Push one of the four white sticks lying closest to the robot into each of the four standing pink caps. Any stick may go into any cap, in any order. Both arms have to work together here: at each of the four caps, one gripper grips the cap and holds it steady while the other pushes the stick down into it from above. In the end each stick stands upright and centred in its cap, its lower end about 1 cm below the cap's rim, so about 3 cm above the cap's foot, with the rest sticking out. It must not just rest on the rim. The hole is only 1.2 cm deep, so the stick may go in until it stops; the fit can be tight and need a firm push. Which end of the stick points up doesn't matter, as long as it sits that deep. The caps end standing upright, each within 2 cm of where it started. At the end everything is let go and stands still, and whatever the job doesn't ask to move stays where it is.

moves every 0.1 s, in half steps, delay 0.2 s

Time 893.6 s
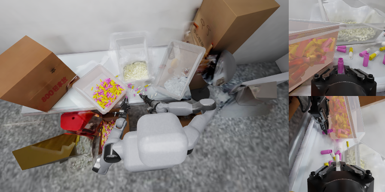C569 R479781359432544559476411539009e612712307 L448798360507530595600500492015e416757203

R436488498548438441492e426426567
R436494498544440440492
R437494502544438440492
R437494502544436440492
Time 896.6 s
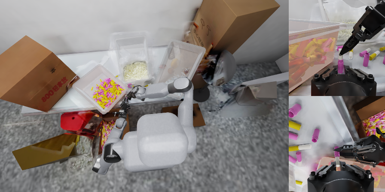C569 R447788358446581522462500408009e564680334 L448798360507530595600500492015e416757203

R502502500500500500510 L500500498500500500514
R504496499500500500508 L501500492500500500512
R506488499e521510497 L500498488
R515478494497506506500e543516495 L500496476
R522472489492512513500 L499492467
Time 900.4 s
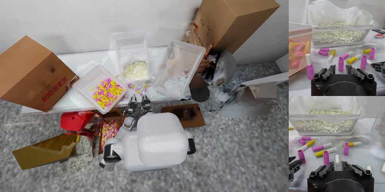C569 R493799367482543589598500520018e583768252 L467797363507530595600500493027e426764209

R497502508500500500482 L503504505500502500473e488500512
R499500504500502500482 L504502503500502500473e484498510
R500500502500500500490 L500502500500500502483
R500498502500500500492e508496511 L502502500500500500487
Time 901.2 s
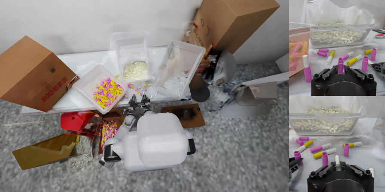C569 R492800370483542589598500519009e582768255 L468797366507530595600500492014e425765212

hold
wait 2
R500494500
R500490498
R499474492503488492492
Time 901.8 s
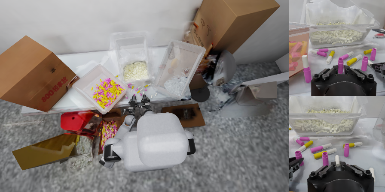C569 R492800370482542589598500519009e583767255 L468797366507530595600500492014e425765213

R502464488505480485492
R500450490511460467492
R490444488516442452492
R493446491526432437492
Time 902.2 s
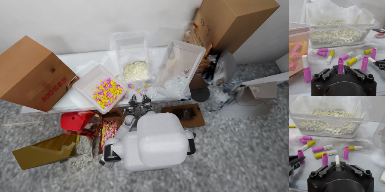C569 R492796368476543587595490531009e590764258 L468797366508530595600500492014e425765213

R484448489531424434492
R483458491533422433492
R482458497539424433492
R478466496541426434492
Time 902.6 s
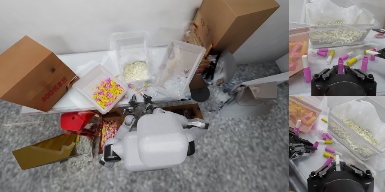C569 R490787365453544576554446565009e610745277 L468797366508530595600500492014e425765213

R474470496541428436492
R472472499543430438492
R471478501543432438492
R469484505541434438492
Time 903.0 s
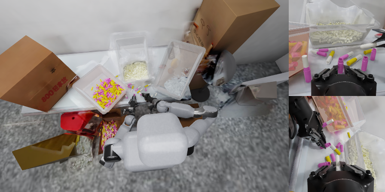C569 R485781363437551559485418555009e617722296 L468797366508530595600500492014e425765213

R463482504540434440492e458440568
R465486506538434439492e449446567
R465492506536436439492
R464494510534434441492
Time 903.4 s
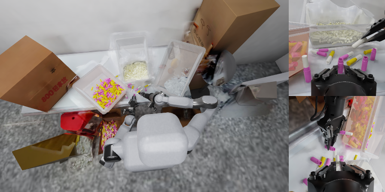C569 R478779362438565544432428509009e610707311 L468797366508530595600500492014e425765213

R466498509530432442492
R473504516527430446492
R473508516527426448492e409446548
R481512515523432457492e421450536
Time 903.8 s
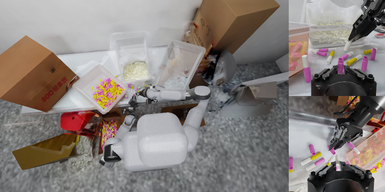C569 R471779362450581531417465456009e595694324 L468797366508530595600500492014e425765213

R484512512518436464492
R498512512512454476492
R498508510508472487492
R503506505503488494492e477462504
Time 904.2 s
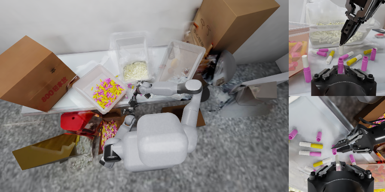C569 R467781363461590522444496418009e580683331 L468797366508530595600500492014e425765213

Re481466503
R501498504
hold
hold
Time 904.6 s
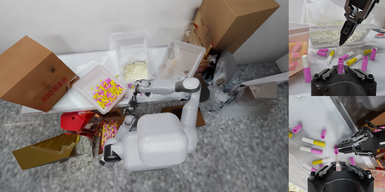C569 R467782364463591521451500413009e576678332 L468797366508530595600500492014e425765213

hold
hold
R500508502
R499516504
R502518500e481474503
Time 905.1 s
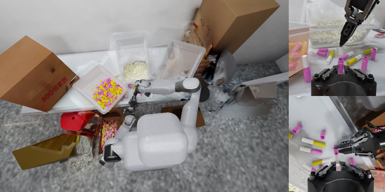C569 R467782364463591521451500413009e576678332 L468797366508531595600500492014e425765213

R502516498e475464502
R502512502
R502514502
R500516500
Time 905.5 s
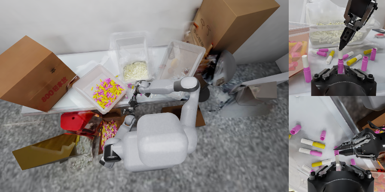C569 R467785365463591521451500413009e573675332 L468798366508531595600500492014e425765213

R500516500e482484501
R500510500e482480501
hold
hold
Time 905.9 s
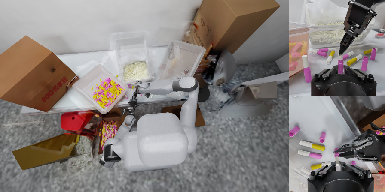C569 R467788365463591520451500413009e571674333 L468797366507531595600500492015e425765213

hold
R500500498500500500515 L500500498500500500514
R500500498500500500515 L500500498500500500514
R502496498500500500519 L499498492500500500512
R505490497500500500510 L497488491
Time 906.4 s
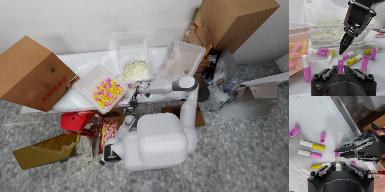C569 R467788365463591521451500413015e570672332 L468798365507531595600500492020e425765212

R513478494497506506505e517472493 L499486480
R520470491496514510500e534470487 L499484469504502501500
R537466486491534521500 L506480463e481482470
R545466475485548530500 L510480461502504500500
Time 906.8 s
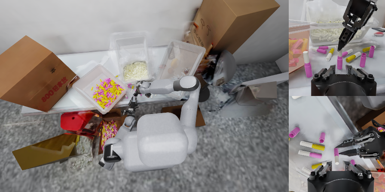C569 R468785364461590521448497415029e574670331 L468798362508532595600500492027e425763210

R554474468476562537500 L521476471
R551480460471570544500 L522478479504504501500
R561492459466572547500e628572434 L528478488
R562496455464570547500e622578421 L527480494502502500500
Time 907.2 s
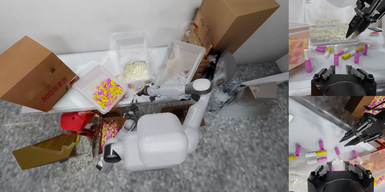C569 R478778362451582528422473443029e593674324 L471796355510531594599500489027e422761205

R563502460462572548500 L532482503502504500500
R561506459462572548500 L531482509
R561514461459574550500 L530484517
R557516463459576550500 L527488521502502498500
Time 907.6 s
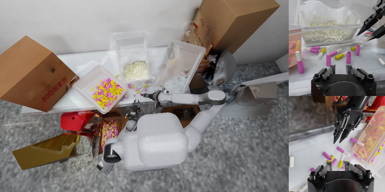C569 R491777356441571538423436499029e616687309 L477795353512532594599500487027e423761205

R556524469457580552500 L522494524
R551526472459582554500e535568421 L520498526502504500500
R550532480461584554500e522578429 L516500523
R544534481460586556500 L509498522
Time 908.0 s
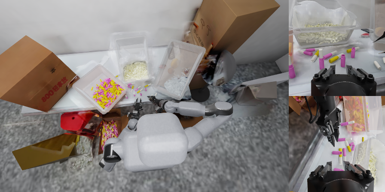C569 R503780351442562554469423555029e628699293 L482794356514532594599500485027e426764208

R536536490464588559500 L506498515504502501500
R527538494468588562500 L504498513e489502516
R520542503473586566500 L499496508
R516542515477586567500 L499492506
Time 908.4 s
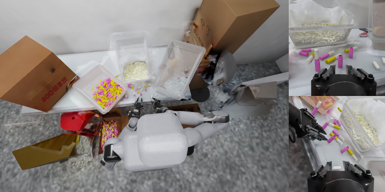C569 R512786350458556571543443570029e628716281 L484796359515531594599500484027e427765211

R509540520482574560500 L497492504
R502532523491562555500 L497490506
R505524519496542538500e460564461 L497490506
R502520511496524522500e473542467 L497490506
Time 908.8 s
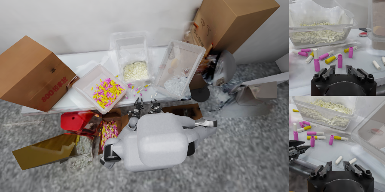C569 R514793353477552582592485535029e619737275 L485796360516531594599500483027e426765212

R503508507500512510500 L497492504e489498508
L498494502e489498508
hold
hold
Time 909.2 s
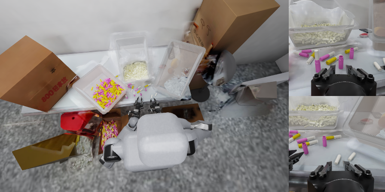C569 R514796355483550585598500520029e614745270 L484795360515530594599501484027e425765213

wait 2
R498506512 L504504511
R494514521 L506510523
R493518529 L507514532
R493520529 L507514532
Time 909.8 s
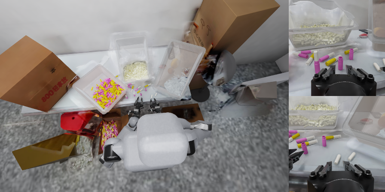C569 R514797357483550585598500520029e613746270 L484795362515530594599501484027e425765214

R496514522 L504510523
R500510514 L504508515
R499504508498500502471 L503506507498500500473e487500516
R499502504498500502471 L502504502498500500473e484498514
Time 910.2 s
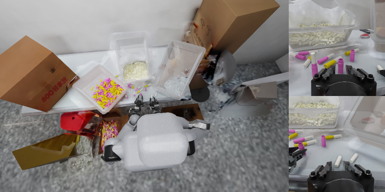C569 R513800361483550585598500520029e611747272 L485797367515530594599501484027e427767219

R498498502500500500482 L500502500500502500483
R498500500500500500491 L500502500500500500487
R498500500500500500491 L500502500500500500487
R500500500500498500491 L500504500500500500487
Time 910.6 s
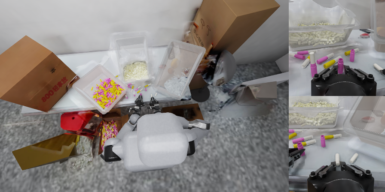C569 R513801362483550585598500519010e611747272 L486797367516530594599500484015e425767221

hold
hold
hold
hold
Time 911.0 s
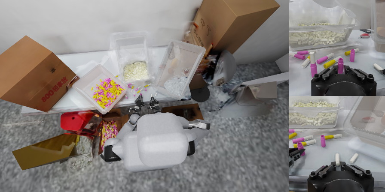C569 R513801362483550585598500520010e611747272 L486797367516530594599500484015e425767221

R498494498
R498488498
R499472494503490492491
R499460492505480485491
R493448493509458467491
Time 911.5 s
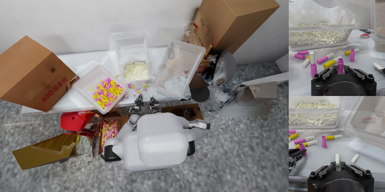C569 R513799361482550584598499521010e612745273 L486797367516530594599500484015e425767221

R485442493516442452491
R484442497522430441491e553408535
R476448496525422435491
R479452505531422434491
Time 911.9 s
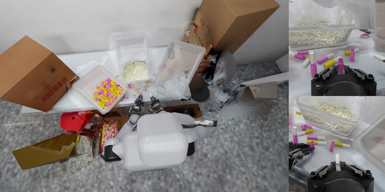C569 R510789359468551580581471551010e620733278 L486797367516530594599500484015e425767221

R475456506535420437491
R474464510537424437491
R473468514539428437491
R469474515538430439491
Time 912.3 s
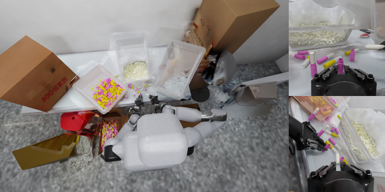C569 R504780359448554566518431570010e627714287 L486797367516530594599500484015e425767221

R468476519540430442491
R468484519540434444491e473462552
R468488521538436443491e465468555
R467494519536438443491
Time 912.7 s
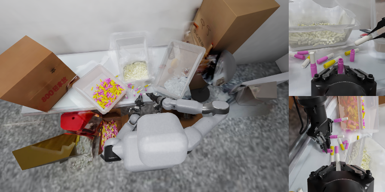C569 R497776361442562553453421540010e624700299 L486797367516530594599500484015e425767221

R468494525535438445491
R470504519531438444491
R476506522531438446491
R478512521529434448491e439468549
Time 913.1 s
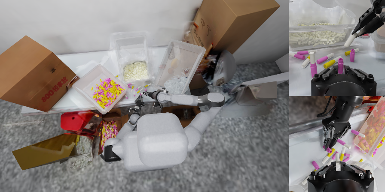C569 R490775363446573543417445489010e614692311 L486797367516530594599500484015e425767221

R484518522527432450491e438474545
R487518518523438459491
R491516517522442467491
R498516512514458476491
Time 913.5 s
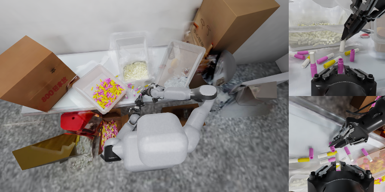C569 R485779365456583534422483440010e602685321 L486797367516530594599500484015e425767221

R501510508509474485491
R501504506503488494491
R502502502e491482503
Re493482503
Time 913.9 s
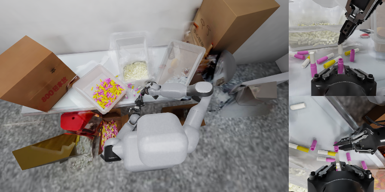C569 R484781366460587530440500420009e595680325 L486797367516530594599500484015e425767221

hold
hold
hold
hold
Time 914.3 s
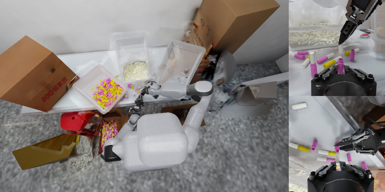C569 R484781367460587530441500420009e595679325 L486797367516530594599500484015e425767221

hold
R502504498505500507491
R505510495510500514491
R510518489505500507491
R504518490
R498510500
R500512502
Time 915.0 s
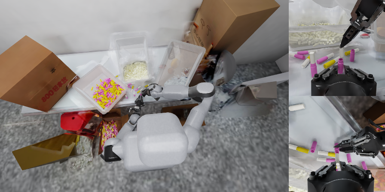C569 R485783366455583533441500420009e598681323 L486797367516530594599500484015e425767221

R500514502e493496505
R499514504e491496505
R502516502
R502516500
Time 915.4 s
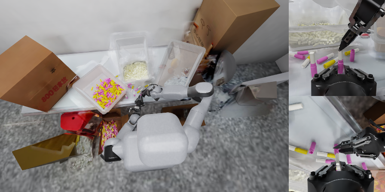C569 R484785366455583533441500420009e597682324 L486797367516530594599500484015e425767221

R502510500
R500504500
hold
hold
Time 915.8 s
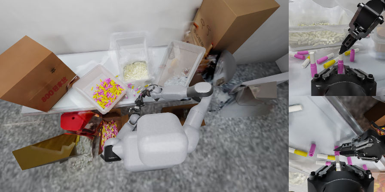C569 R484787366455583533441500420009e596682324 L486797367516530594599500484015e425767221

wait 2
R502502500500500500519 L498500500500500500514
R502500500500500500519 L498500500500500500514
R504496499502500500516 L497498491500500500512
R504490499502500502505 L500488488
R511480496501506508500 L496484475
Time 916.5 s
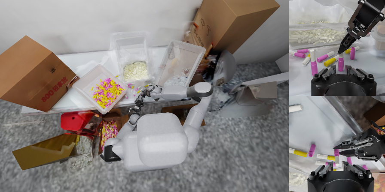C569 R484788366455583533441500419024e597682324 L485799367516531594599500483025e425767220

R517474495499510516500 L494480465
R526472488493526531500 L492478462
R533474483489542543500 L494478465
R540484478481552554500 L494480475
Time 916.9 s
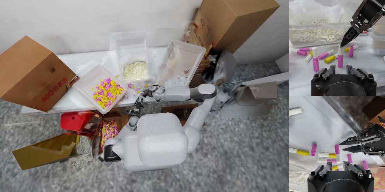C569 R487784366450578536436494424027e603683320 L485798361516531594599500483027e423765216

R536486476476554561500 L496484485
R542496477473554565500 L497486495
R540498476471552566500e561562413 L498486502
R546508477467552566500e548558419 L497486504
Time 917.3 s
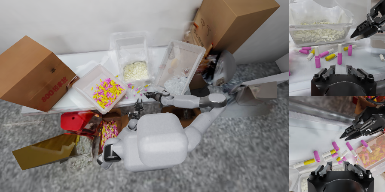C569 R495779363437561549422456455027e620693305 L484797356516531594599500483027e421763212

R546508481465552565500 L497488504
R544512481464552561500 L497488504
R543514483462554561500 L497488504
R539516482460556560500 L499492504
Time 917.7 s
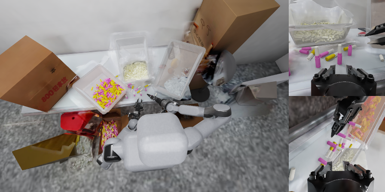C569 R503780360434542562445416498027e629703290 L484796356516531594599500483027e421763212

R539520484460558558500e504564448 L498496502
R533518485460562558500e494578448
R531522485458566560500
R524520488461570563500
